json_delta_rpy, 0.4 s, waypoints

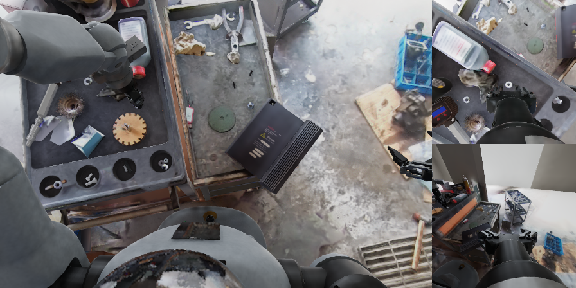R 302 -471 180, 77 29 -57, 36 -93 2, 102. L 451 220 2, 0 0 -100, -71 -71 0, 36. Camera 101 -27 868, 25 1 -97, 2 -100 0

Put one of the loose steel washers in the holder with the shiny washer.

{"left": {"position": {"x": 0.0, "y": 0.0, "z": -2.0}, "rotation": {"roll": 0.0, "pitch": -0.1, "yaw": 0.0}, "grip": 0.14}}
